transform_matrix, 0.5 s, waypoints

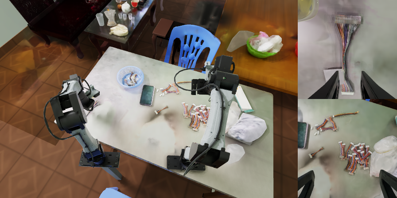R 273 -275 311, 49 -1 -87, -1 -100 1, 97. L 285 341 48, 2 -5 -100, -46 -89 3, 33. Camera -187 -35 956, 52 2 -85, 5 -100 1
right matrix: 0.872 -0.010 0.489 0.273 -0.004 -1.000 -0.012 -0.275 0.489 0.008 -0.872 0.311; gripper: 0.097
left matrix: 0.887 -0.462 0.024 0.285 -0.461 -0.886 -0.047 0.341 0.043 0.030 -0.999 0.048; gripper: 0.033

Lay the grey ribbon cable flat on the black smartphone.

right matrix: 0.872 -0.008 0.489 0.273 -0.004 -1.000 -0.011 -0.275 0.489 0.007 -0.872 0.311; gripper: 0.098
left matrix: 0.848 -0.522 0.095 0.291 -0.516 -0.853 -0.077 0.344 0.122 0.016 -0.992 0.058
